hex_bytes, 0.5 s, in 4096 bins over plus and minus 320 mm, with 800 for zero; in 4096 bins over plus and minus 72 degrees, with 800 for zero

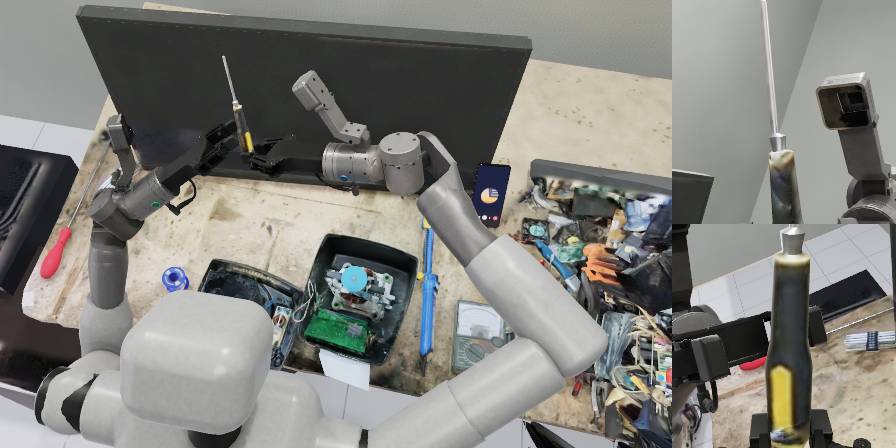R -137 790 563, -92 28 28, 36 28 89, 19. L -165 755 573, 81 -51 29, 10 -36 -93, 41. Camera 1237, 0 88 48, 100 0 0

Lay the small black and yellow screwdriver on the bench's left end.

800800800800800800FFF7FE7F683F80A7FF7EF76A
